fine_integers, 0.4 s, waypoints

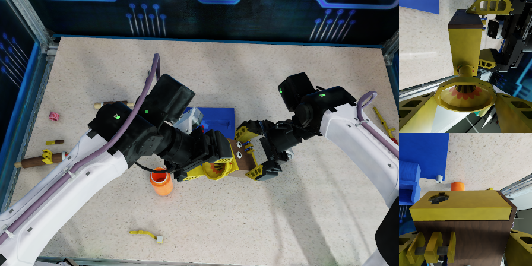R 292 -65 156, -23 72 -66, -95 -31 -1, 76. L 243 10 237, -4 -67 -74, 23 -73 65, 61. Camera 34 34 826, 43 1 -90, 4 -100 1
29196,-6452,15569,-20116,14520,9101,7595,24260,1029,23693,23947,2598,-1527,6126

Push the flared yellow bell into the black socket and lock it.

29066,-6284,15581,-20074,14517,9184,3504,24305,969,23351,24061,2399,-1560,2009
